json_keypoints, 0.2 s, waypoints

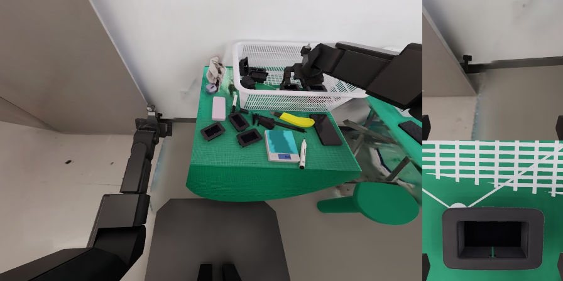R 740 -351 60, 35 -2 -94, -2 -100 1, 99. L 607 276 -49, 84 10 -54, 1 -99 -17, 99. Base. Camera 218 27 460, 50 0 -87, 0 -100 0
{"right": {"points": [698.1, -349.5, 172.3, 740.8, -291.8, 59.2, 738.3, -410.9, 60.2]}, "left": {"points": [506.0, 264.0, 15.3, 607.1, 217.0, -59.1, 605.9, 334.6, -39.4]}, "base": [0.0, 0.0, 0.000]}

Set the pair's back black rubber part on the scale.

{"right": {"points": [698.4, -348.0, 172.1, 741.1, -289.9, 58.9, 738.6, -409.7, 60.0]}, "left": {"points": [506.0, 264.0, 15.3, 607.1, 217.1, -59.1, 605.9, 334.5, -39.4]}}
